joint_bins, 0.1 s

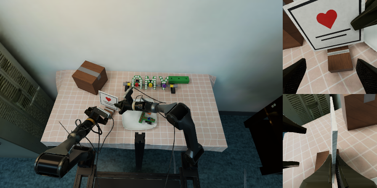R joints 45 120 -66 -49 -35 46, 309 150 112, 27 88 -38, 89 -38 -25, 4. L joints -6 60 -9 36 -15 -13, 254 241 111, 79 -19 -58, -41 -86 -29, 85. Camera -190 -1 1019, 54 -1 -84, 1 -100 2

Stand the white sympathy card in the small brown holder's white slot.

128 129 129 130 127 125 0 128 128 128 128 128 128 220
